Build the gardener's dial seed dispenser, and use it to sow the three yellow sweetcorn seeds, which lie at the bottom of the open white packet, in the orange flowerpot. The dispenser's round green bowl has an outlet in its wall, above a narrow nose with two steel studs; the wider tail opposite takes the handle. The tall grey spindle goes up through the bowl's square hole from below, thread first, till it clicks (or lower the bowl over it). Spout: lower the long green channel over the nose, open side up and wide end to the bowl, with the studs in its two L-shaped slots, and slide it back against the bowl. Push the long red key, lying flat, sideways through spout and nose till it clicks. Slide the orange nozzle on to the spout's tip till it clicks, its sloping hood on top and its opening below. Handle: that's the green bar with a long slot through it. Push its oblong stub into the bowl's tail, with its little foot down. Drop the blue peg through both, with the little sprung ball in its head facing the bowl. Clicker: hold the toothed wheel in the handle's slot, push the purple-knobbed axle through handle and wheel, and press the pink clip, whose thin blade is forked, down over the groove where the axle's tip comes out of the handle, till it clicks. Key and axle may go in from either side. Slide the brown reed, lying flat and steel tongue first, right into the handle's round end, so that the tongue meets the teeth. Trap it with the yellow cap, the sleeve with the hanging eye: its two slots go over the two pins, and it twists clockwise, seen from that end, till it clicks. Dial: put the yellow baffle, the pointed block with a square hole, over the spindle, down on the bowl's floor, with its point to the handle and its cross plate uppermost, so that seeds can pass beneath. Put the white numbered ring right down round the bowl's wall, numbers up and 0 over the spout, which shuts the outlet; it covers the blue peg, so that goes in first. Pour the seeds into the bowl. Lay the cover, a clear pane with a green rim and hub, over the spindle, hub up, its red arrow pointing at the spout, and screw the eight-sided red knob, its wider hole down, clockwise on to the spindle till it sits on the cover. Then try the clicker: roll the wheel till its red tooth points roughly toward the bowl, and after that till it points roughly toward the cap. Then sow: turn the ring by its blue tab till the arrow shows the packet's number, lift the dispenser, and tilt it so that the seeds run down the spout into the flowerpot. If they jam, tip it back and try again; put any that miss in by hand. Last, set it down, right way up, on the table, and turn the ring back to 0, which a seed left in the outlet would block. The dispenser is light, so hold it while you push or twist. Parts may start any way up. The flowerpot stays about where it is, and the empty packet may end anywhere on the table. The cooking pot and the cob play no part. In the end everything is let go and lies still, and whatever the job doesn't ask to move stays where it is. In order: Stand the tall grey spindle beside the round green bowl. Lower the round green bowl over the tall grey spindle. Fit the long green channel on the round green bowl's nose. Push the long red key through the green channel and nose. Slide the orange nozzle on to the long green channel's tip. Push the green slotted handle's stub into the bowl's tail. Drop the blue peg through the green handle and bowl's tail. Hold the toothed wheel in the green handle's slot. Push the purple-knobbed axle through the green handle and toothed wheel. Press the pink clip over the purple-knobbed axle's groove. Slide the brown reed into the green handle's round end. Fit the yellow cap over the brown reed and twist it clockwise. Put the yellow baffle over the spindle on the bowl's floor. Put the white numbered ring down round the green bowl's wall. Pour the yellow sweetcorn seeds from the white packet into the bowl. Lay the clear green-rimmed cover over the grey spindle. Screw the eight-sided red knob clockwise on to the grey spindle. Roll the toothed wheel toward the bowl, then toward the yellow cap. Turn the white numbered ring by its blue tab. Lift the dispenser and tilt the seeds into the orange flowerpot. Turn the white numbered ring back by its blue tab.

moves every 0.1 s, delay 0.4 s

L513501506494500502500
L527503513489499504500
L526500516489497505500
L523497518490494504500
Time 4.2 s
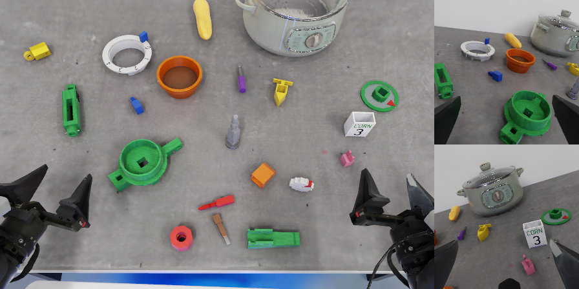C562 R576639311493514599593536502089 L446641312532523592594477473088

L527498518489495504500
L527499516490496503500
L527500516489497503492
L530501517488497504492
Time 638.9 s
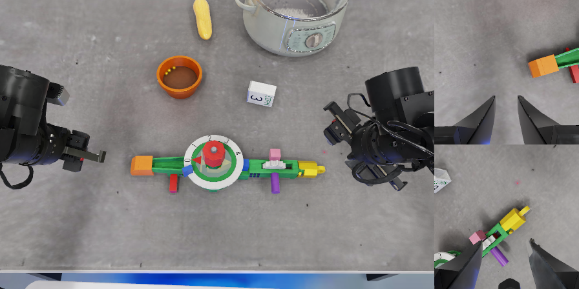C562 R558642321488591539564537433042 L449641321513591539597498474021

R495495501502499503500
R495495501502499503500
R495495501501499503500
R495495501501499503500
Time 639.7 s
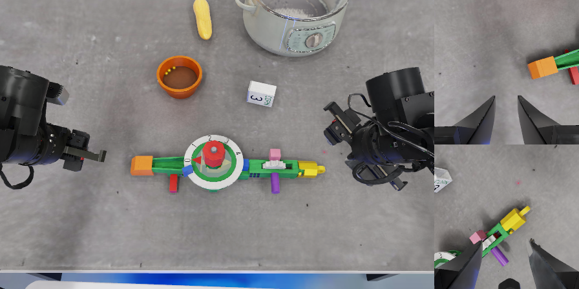C562 R558642321488591539565537433042 L450641321513591540597498474021

R495494500502499503500
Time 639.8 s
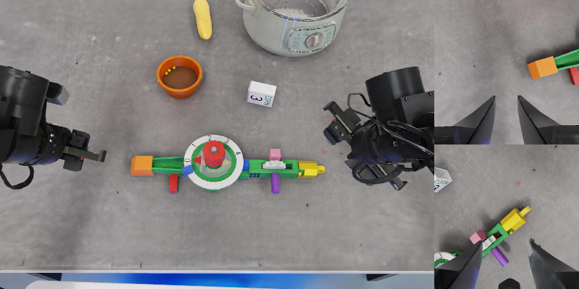C562 R558642322488591539565537433042 L450641321513591540597498474021

done
